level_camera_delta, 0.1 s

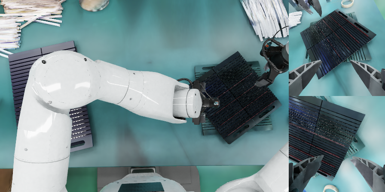R 465 778 241, -10 99 -14, 57 17 80, 79. L 227 778 135, 50 85 15, -1 18 -98, 79. Camera 859, 0 98 20, 100 0 0

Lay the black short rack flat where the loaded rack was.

R500505500 L501505501500500500500
